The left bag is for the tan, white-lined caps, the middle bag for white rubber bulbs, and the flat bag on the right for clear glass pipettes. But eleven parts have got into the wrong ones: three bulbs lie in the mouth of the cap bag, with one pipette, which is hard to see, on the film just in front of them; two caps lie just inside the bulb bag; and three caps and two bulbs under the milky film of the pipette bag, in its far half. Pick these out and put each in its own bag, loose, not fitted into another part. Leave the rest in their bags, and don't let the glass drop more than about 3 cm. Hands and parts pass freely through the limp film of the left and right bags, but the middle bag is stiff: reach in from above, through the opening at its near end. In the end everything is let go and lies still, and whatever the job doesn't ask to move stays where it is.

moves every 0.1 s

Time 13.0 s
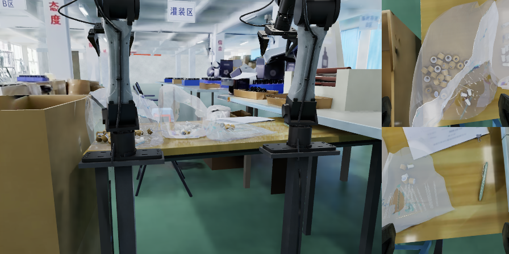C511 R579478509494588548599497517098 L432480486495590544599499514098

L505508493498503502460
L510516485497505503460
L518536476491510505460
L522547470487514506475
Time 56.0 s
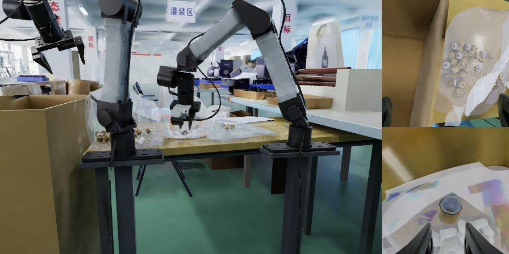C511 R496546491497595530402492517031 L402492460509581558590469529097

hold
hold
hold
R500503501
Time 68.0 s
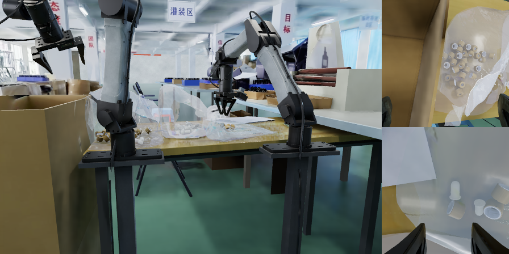C511 R538540540498600498534499406042 L402492460509581558590469529097

R512502498498501496500
R511502498498501496500
R511502498498501496500
R509502497498501496500
R509501497498501496500
R509501497498501496500
R509501497498501496500
R509501497498501496500
R509501497499501496500
R508501498499500497500
R506500499
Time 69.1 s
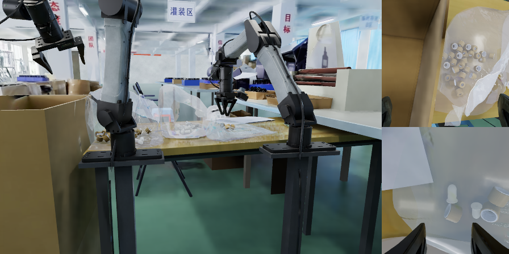C511 R539540540500600498534498406042 L402492460509581558590469529097

R505500499
R505500499
R504500499
R504500499
R506510499499500499493
R508519500499500499493
R509527500
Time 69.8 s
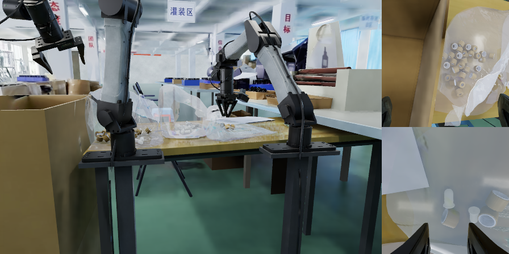C511 R540543539501600496533496406036 L402492460509581558590469529097

R507530502
R503527504
R501523505
R500518506503499500500
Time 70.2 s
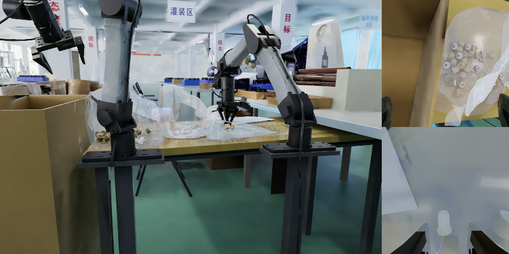C511 R542551538501600494532494406036 L402492460509581558590469529097

R500515505503499500500
R500510504
R500506503
R500503503
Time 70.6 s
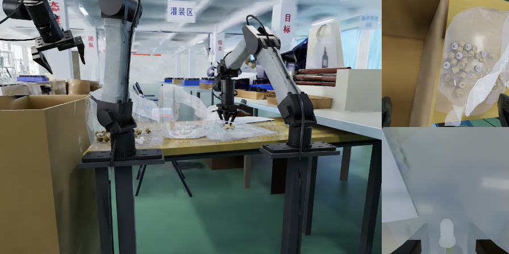C511 R541553539501600496532496406036 L402492460509581558590469529097

R501503502
R501503503
R501503503
R502503502
R501503503
R501503503
R501503502
R501503503
R502503503
R502503503
R501503502
R501503502
R501503502
R502503502
R502503502
R502503502
R501503502
R501503502
R501503501
R502503501
R502503501
R501503501
R501503501
R501503501
R502503501501499499473
R502503501501499499473
R502502498499499499486
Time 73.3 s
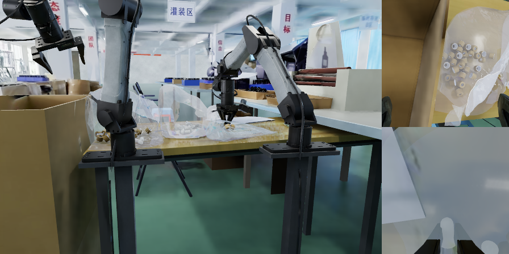C511 R541553540501600498532498405012 L402492460509581558590469529097

R502502497
R502502497
R502502497
R502502497499499499505
R502502497
R502502497
R502502497
R502502497
R502502497
R502502497
R502502497
R503488496500490499507
R504473494502481498500
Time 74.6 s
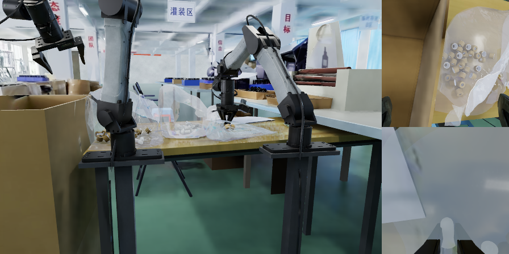C511 R541553540501600498533498406012 L402492460509581558590469529097

R503458492505465498500
R502442490508452498500
R496433486513443498500
R491432483515438497500
